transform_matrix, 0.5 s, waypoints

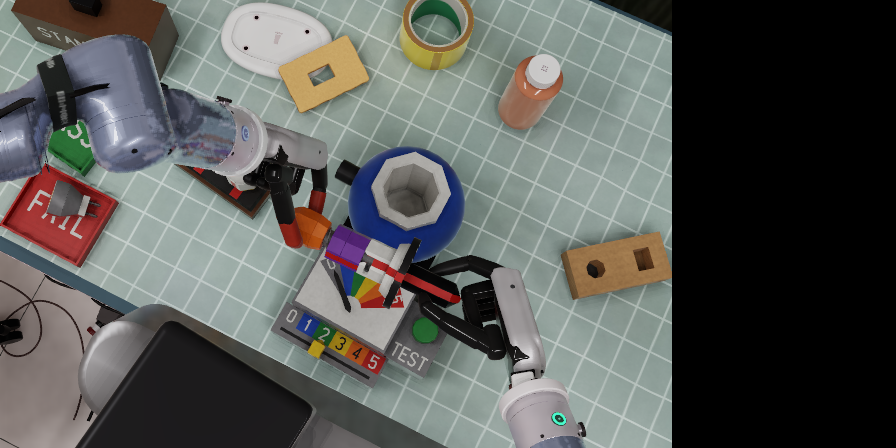R 381 -62 296, 1 100 0, 90 -1 -43, 25, tips -12 73 144, -28 113 143, -27 76 81, -46 83 80, -63 89 75. L 375 77 291, -49 -68 -54, 74 0 -67, 34, tips 13 67 143, 28 117 141, 26 80 79, 43 81 74, 61 89 69. Camera 230 -36 1109, 19 10 -98, 47 -88 0
right matrix: 0.433 0.901 0.006 0.381 -0.004 -0.005 1.000 -0.062 0.901 -0.433 0.001 0.296; gripper: 0.025; thumb: -0.012 0.073 0.144; index: -0.028 0.113 0.143; middle: -0.027 0.076 0.081; ring: -0.046 0.083 0.080; little: -0.063 0.089 0.075
left matrix: -0.462 0.739 -0.491 0.375 0.730 0.002 -0.684 0.077 -0.504 -0.674 -0.540 0.291; gripper: 0.034; thumb: 0.013 0.067 0.143; index: 0.028 0.117 0.141; middle: 0.026 0.080 0.079; ring: 0.043 0.081 0.074; little: 0.061 0.089 0.069

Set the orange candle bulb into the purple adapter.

right matrix: 0.679 0.734 -0.004 0.380 0.017 -0.010 1.000 -0.060 0.734 -0.679 -0.019 0.300; gripper: 0.000; thumb: -0.013 0.073 0.144
left matrix: -0.383 0.826 -0.413 0.377 0.733 0.001 -0.680 0.075 -0.561 -0.563 -0.606 0.293; gripper: 0.000; thumb: 0.013 0.066 0.143
